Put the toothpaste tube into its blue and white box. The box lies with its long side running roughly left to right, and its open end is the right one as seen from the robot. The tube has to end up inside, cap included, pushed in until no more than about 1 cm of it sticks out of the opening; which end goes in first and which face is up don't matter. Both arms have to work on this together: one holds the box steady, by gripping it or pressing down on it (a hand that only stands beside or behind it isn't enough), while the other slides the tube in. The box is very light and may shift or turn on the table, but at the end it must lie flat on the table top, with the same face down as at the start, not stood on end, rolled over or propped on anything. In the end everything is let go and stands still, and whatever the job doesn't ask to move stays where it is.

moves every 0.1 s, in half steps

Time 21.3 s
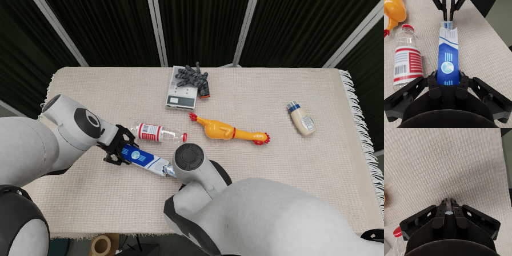C568 R498708283500600500461500408012e540557224 L444704305548586480462500408052e433562240

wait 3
R493500505
R485500508
R475500514
R469500519
R457500528
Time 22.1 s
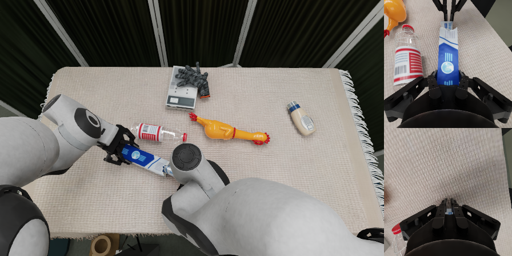C568 R495708283499600501462500407012e539558225 L444704305548586480462500408052e433562240

R449502530
R440502533
R436502535497506495500
R438502533497506495500
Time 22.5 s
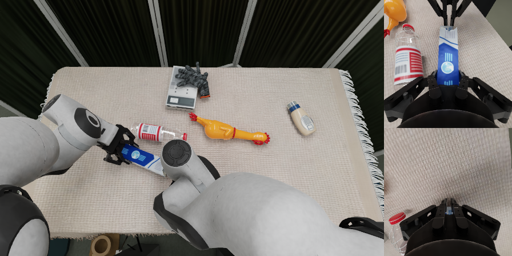C568 R488708286498600501463501407012e537560227 L444704305547586480462500408052e433562240

R440502531497506495500
R451502529497506495500 L501498496
R461502526497506495500 L501498496
R474500522499506496500 L501498496
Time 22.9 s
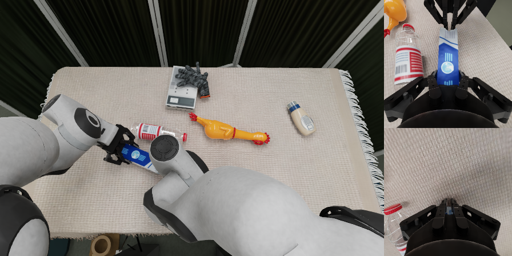C568 R481708289498600501463500407012e534562229 L444704306547586481462500408052e433562240

R485498518499506496500 L501498496
R492498515499506496500 L501498496
R494496513499506496500 L503498496
R494496511499506496500 L503498496
R494494511499504496500 L503498496
R494494511499504496500 L501498496
R494494511499504496500 L501498496
R494494511499504496500 L501498496
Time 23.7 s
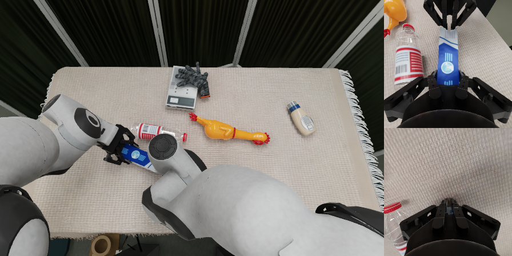C568 R480709289498600501463500407012e533562230 L444704306547586481462500408052e433562240

R494494511499504496500 L501498496
R494496511499504496500 L501498496
R495498509 L501498496
R497500506 L501498496
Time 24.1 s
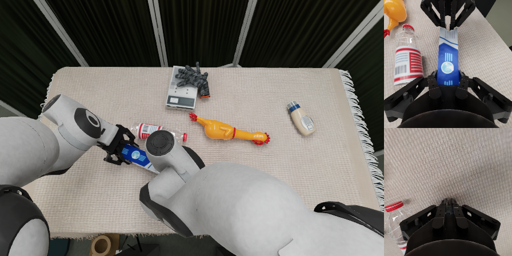C568 R480708291499600500461499408012e533563230 L444704305548586480462500408052e433562240

hold
hold
hold
hold
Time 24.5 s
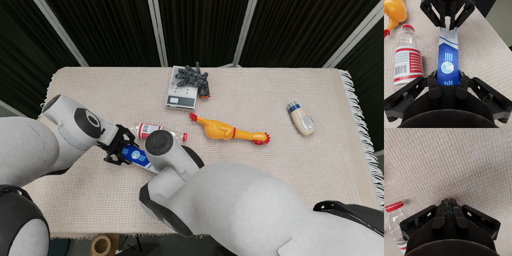C568 R480708291500600500461500408012e533563231 L444704305548586480462500408052e433562240

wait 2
R503500496 L500504498
R507498495 L500508498502502502490
R518494491 L500512498503502505490
R528488486 L498518500503502507490
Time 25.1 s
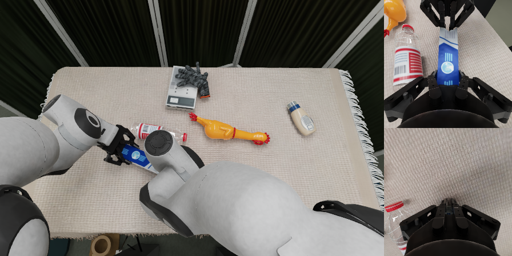C568 R480708291500600500461500408012e533563230 L444704305548586480462500408052e433562240

R537474484 L498518500503502507490
R544460480 L498518502503500507490
R544438479502500500540 L495514505505500507520
R540422476500498500540 L493512509505500507520
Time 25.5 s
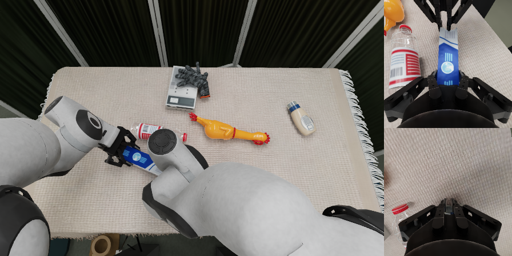C568 R483705291501600500460501408020e535561228 L445705304548585479461499408056e433562240

R533412473500498502540 L492510511505500507520
R527408472500496502540 L492508511505500507512
R523416471499496504540 L486496514505500507500
R523424471497496504540 L479484517505500507500
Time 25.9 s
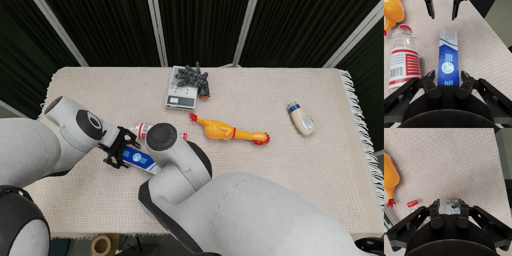C568 R484695291501600501460502409051e538556222 L445705304548585479461499408071e433562240

R523438471497496504534 L464454523505500507500
R522450473498496502526 L449426528505498507500
R520464473497496504517 L443410530
R518474473497496504508 L443404530
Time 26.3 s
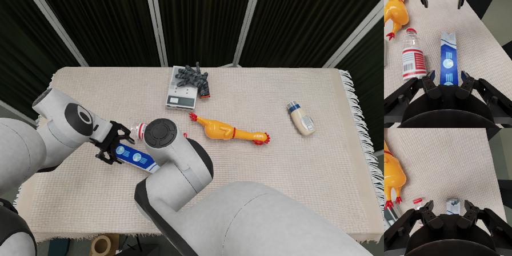C568 R485688291501600502460502408085e540554216 L440698306546587480460500408071e431559236

R518482474497496504500 L454424523
R518488474 L467446517
R518490476 L480472511
R518492476495496503500 L489492508
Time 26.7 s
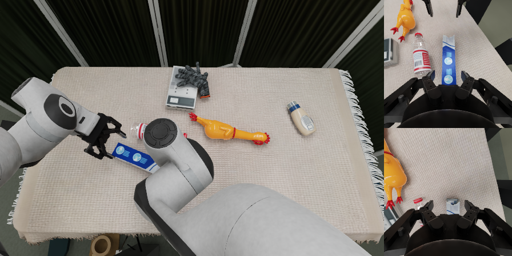C568 R485687291501600502460502408085e541553215 L435687308547587482461502408071e429556230

R518492476495496503500 L493500507
R516492476 L493502509
R516490478 L493502509
R514490478 L493502509
R514490478 L493502509
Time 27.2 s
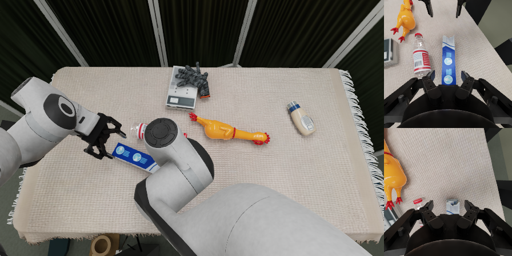C568 R485687290502600501460502408085e541553215 L435687308547587482461502408071e429556230

R514490478 L493502509
R514490478 L493502509
R514490478 L495504509
R515490482 L495504507
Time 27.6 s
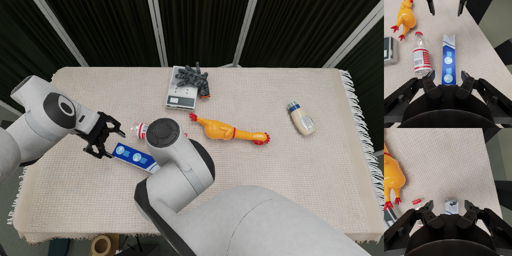C568 R485687290501600500460500408085e541553215 L435686308546587482462500408071e429556230

R512492486 L497506506
R507496491 L497506504
R503498494 L500506502
L500508502
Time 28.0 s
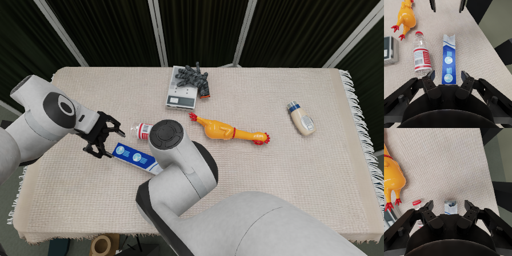C568 R487686288500600500461500408085e542552212 L434686309545587482462500408071e429556230

L500508502
L500508502
L500508502
L500508502
L500508502
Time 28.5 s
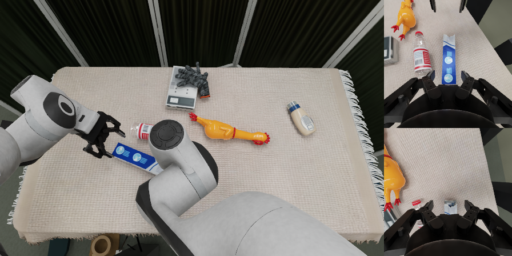C568 R487686288500600500461500408085e542552212 L435686309545587481462500408071e429556230

L497506504
L497504504
L497502504
L499502504
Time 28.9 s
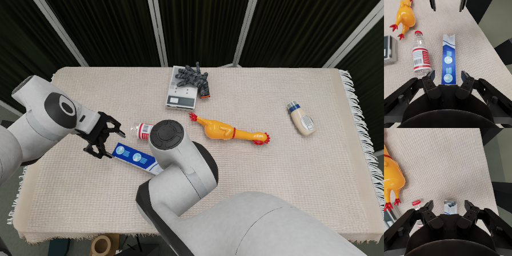C568 R487686288500600500461500408085e542552212 L434687309545587481462500408071e429556230

L499500504
L499500504
L499500504
L499500504
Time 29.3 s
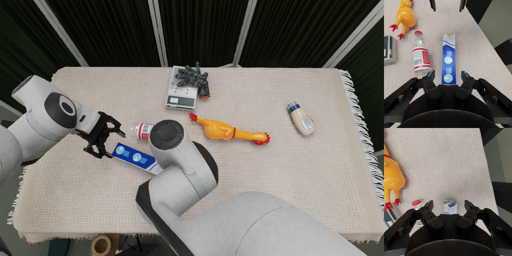C568 R487686288500600500461500408085e542552212 L434687309545587481462500408071e429556230

hold
hold
hold
hold
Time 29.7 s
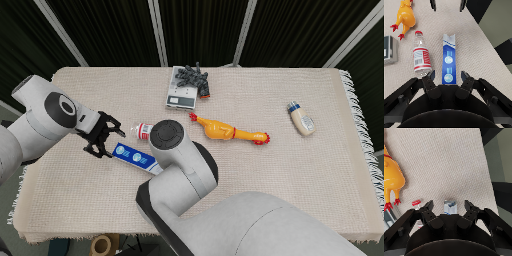C568 R487686288500600500461500408085e542552212 L434687309545587481462500408071e429556230

hold
hold
hold
hold
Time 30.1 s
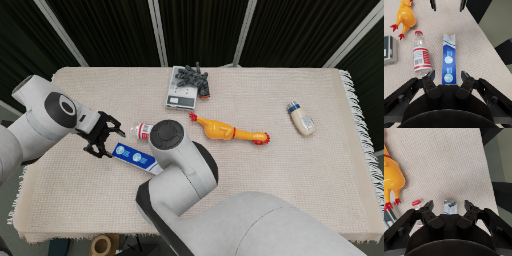C568 R487686288500600500461500408085e542552212 L434687309545587481462500408071e429556231

done
